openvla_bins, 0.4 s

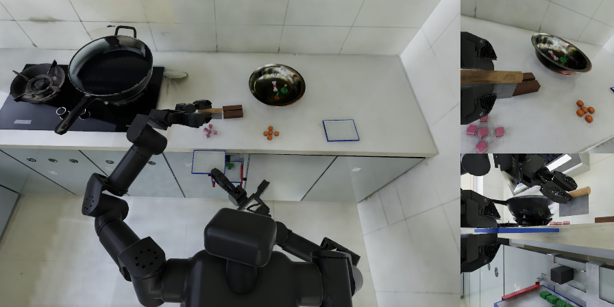R -65 82 1053, -69 -64 34, 0 47 88, 7. L -90 -181 1070, 61 -23 75, -1 95 31, 20. Camera 961, 0 -47 -88

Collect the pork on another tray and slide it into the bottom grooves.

127 129 127 128 128 128 0 128 128 128 128 128 128 19
